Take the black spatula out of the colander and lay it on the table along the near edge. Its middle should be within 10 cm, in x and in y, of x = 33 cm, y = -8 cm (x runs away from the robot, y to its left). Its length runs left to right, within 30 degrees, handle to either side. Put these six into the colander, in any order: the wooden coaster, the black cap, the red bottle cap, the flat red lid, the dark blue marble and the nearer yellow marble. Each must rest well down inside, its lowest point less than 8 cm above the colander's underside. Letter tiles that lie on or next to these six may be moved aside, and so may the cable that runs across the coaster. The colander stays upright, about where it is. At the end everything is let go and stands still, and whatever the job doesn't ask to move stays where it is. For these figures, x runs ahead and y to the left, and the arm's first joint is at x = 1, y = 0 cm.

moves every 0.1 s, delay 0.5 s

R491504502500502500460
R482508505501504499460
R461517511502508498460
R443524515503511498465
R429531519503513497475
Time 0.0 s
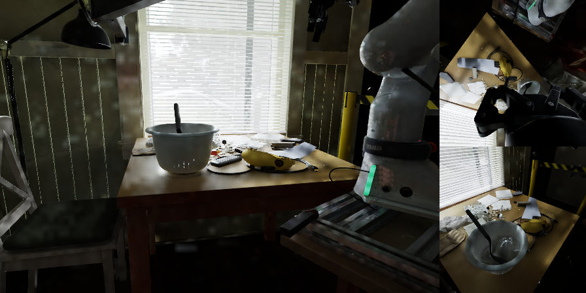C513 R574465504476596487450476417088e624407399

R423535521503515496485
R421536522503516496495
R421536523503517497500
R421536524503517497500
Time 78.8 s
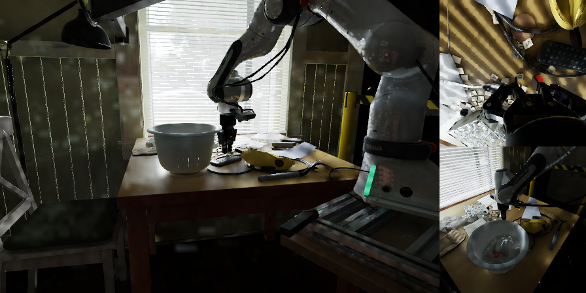C513 R503574559499600499443499418045e552444473

R505500506501505500500
R504500505501504500500
R502500504501504500500
R500500503
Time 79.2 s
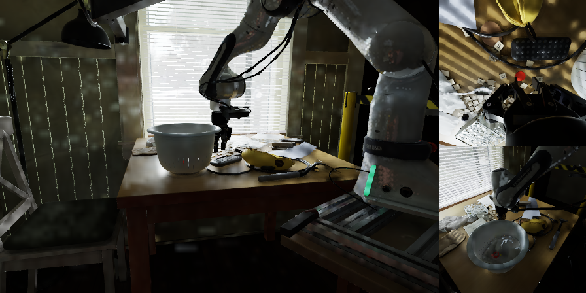C513 R497572551500600499430499429045e549441468

R499500502
R498501502
R498501501
R499501502
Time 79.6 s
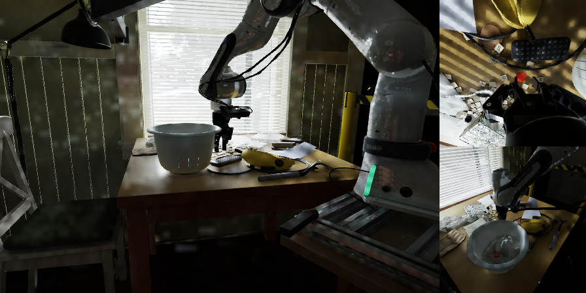C513 R499572552500600499428499431045e549441468

R500501502
R500501502
R500501502
hold
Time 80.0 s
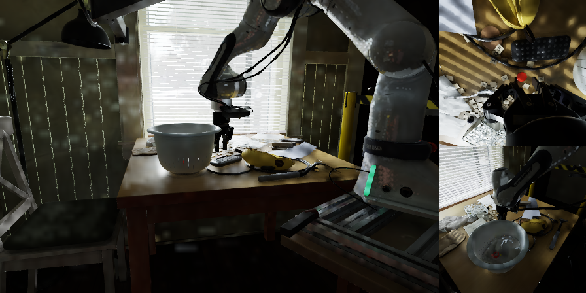C513 R498572552500600499426500432045e549441467

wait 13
R500510502
R500519503
R500525504
R499527504
R497519505
R495510505
R494503504
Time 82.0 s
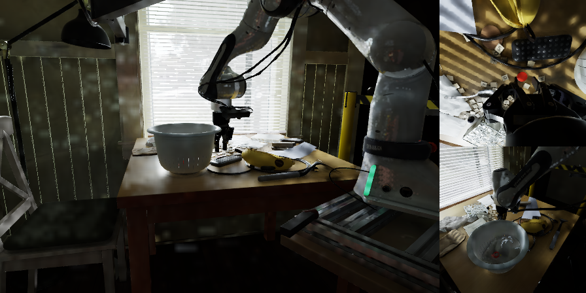C513 R499574552500600500426500433045e548442468

R494501503
R495501502
R496501502
R497501501
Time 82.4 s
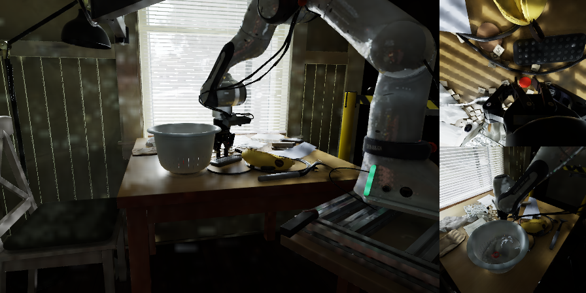C513 R500580553502600500426501433045e547445469

hold
hold
R500500498
R501500498
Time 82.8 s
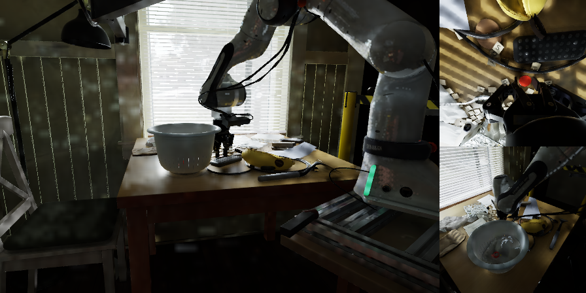C513 R499580553500600500426501433045e547446470

R501500498
R501500498
R501500498
R501500498
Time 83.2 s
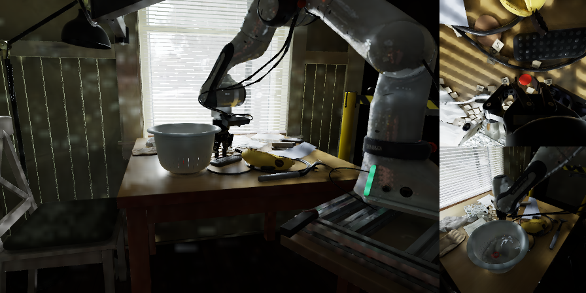C513 R498580554500600500426500432045e547446470

hold
R501500499500500500460
R501500499500500500460
R501500499500500500460
R502501499500500500468
R502501499500500500469
R502501499500500500469
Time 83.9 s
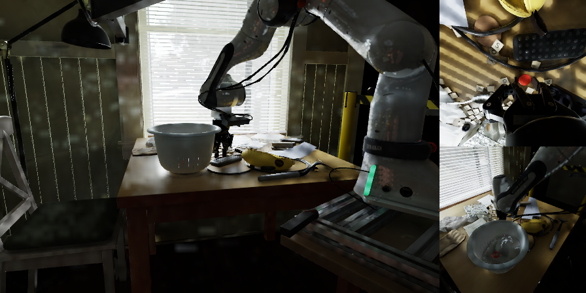C513 R498580554500600500426500432043e547446470

R502501499
R502501499
R502501499
R502501499
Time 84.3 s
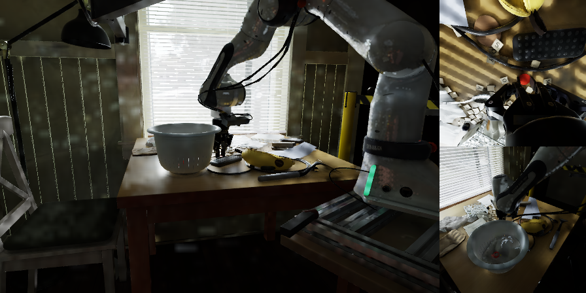C513 R498580554500600500426500432032e547446470

R502501499
R502501499
R502489499
R502476499
R501451497
R500427495
R499407492
R499397487501501499490
R498398478501502498490
R496403471501504497490
R487419457502504497490
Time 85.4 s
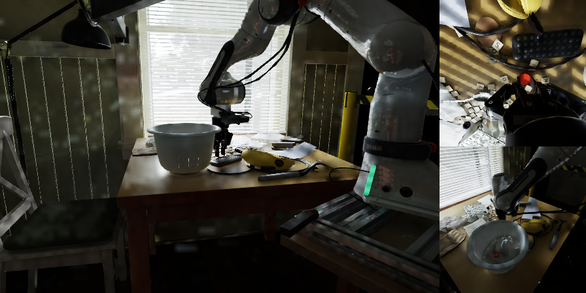C513 R497574554499600499426499432032e549442468

R479434445502505497490
R472457434502504497490
R468474428502504497490
R466487427502504498490
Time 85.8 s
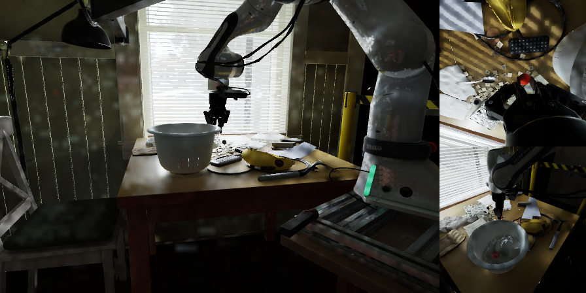C513 R493546551498600498427497432032e553430461

R465492427503504498490
R467505433503505499490
R468516439504505499490
R480540461504505500490
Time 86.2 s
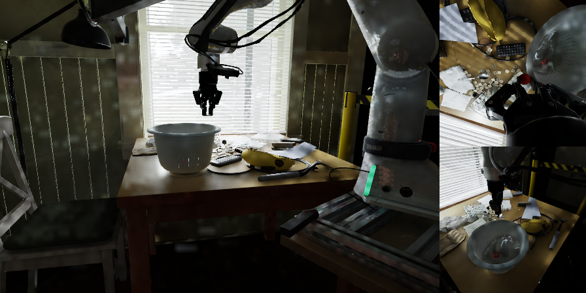C513 R481531534498600498425497434032e555422451

R490560481504504500490
R499574499504504500490
R501579507504504500490
R499571507503504501490
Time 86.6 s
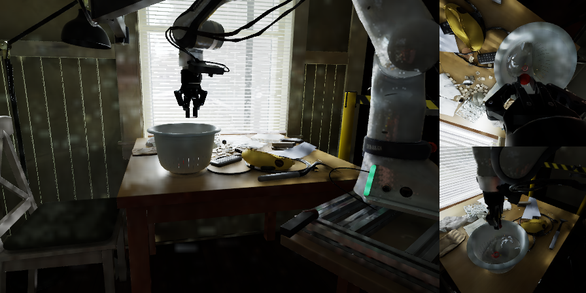C513 R467533511500600496424498436032e552420444

R495560506502503502490
R493542505502502503490
R491528505502501503490
R489512506502501503490
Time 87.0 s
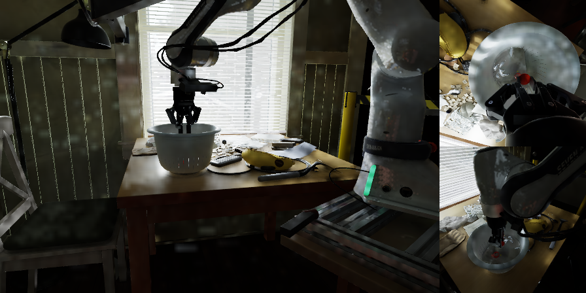C513 R466553505502600498423500437032e546425444

R489501506502501503490
R489495506502501503490
R490494506501501503490
R491495506501501503490
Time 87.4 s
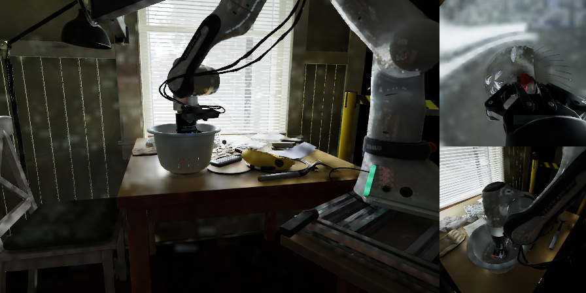C513 R468571505503600498421501438032e540433447

R491495505501501503490
R493496504
R495498502
R497499501
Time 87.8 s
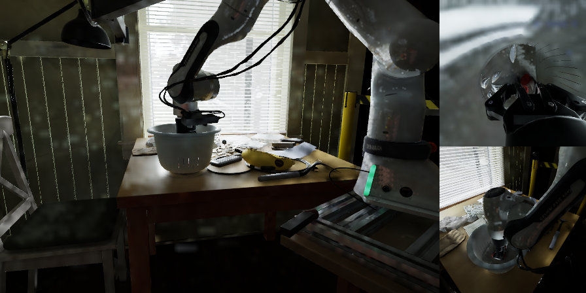C513 R467573505503600499421501438032e539435447

hold
hold
hold
hold
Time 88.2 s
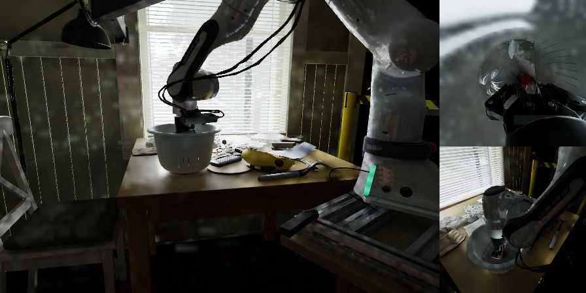C513 R465572506500600500421500439032e539435448

R501500500500500500514
R501500500500500500513
R500500500500500500513
R500500500500500500507
hold
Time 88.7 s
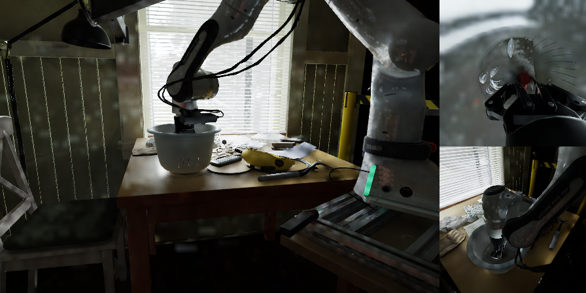C513 R465571507500600500421500439032e539435448

hold
R500487500
R500474500
R501448499
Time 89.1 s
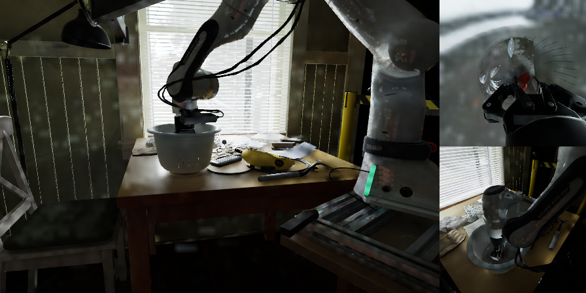C513 R465571507500600500421500439045e539435448

R504425498500501499500
R508408497496511498500
R512399496493521497500
R525408503491529497473
R535421510489534498473
R555450522488535498475
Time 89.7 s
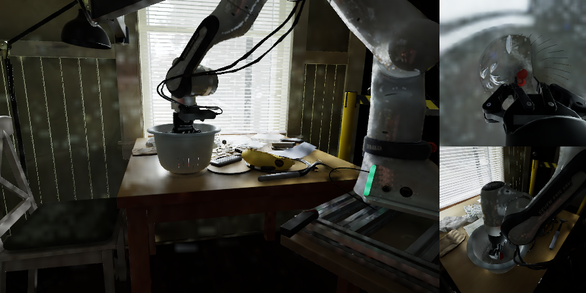C513 R462563507497600500421498439045e542431447

R569473532487535499485
R580490538487535499495
R585498538487535499500
R584503535487535499500
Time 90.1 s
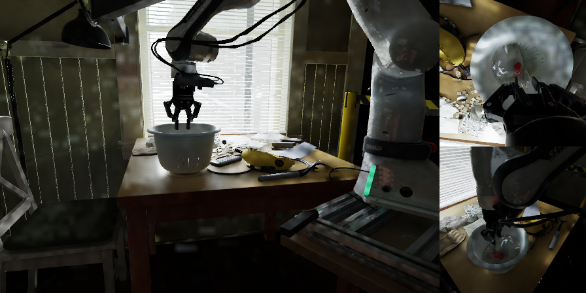C513 R465535509496600493408494460033e551421445

R581505532486535500500
R576515529486536500500
R572525528486537501500
R564541525486536500500
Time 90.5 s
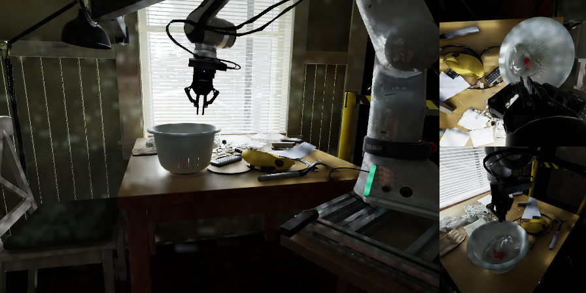C513 R485529524491598485401490496018e560417448

R557555524486535500500
R549565522487534499500
R544569523488533499500
R535565520490527498500
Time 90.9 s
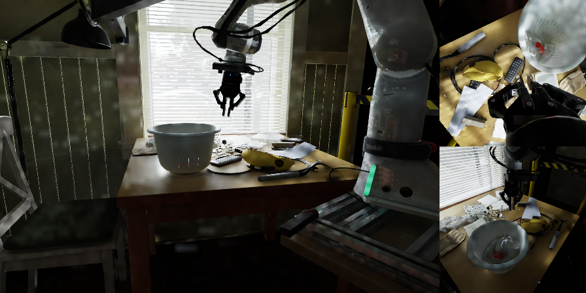C513 R509533537482596479406489534018e565417454

R526558518492522498500
R513545513495514499500
R503535509497508499500
R497520505499504499500
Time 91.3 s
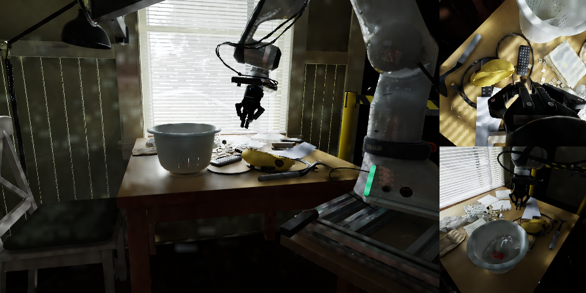C513 R526550545471592474425494565018e566423463

R495508504
R495501503
R497497503
R498498502
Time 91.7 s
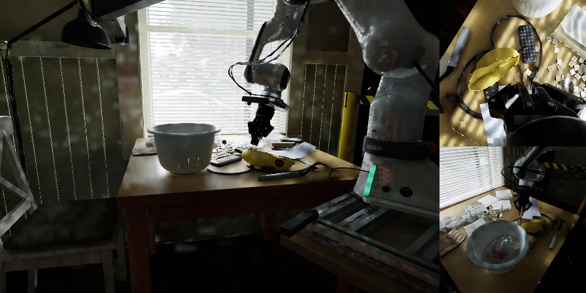C513 R534567548467591474437499578018e564431471

R499498501
hold
hold
hold
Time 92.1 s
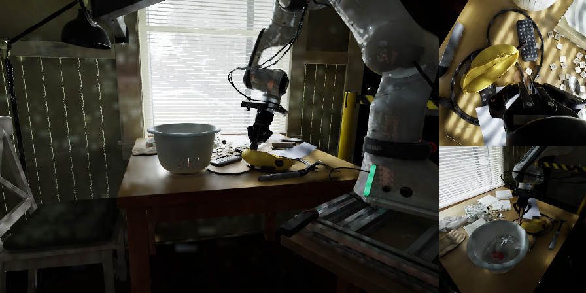C513 R533569549467591474438499578018e563434473

hold
hold
R500510500
R500520500
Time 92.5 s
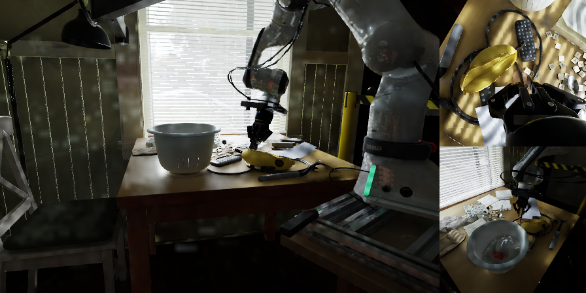C513 R533569549467591475439500579018e563434473

R500527500
R500531502
R500524503
R500515504
R500507505
R500502505
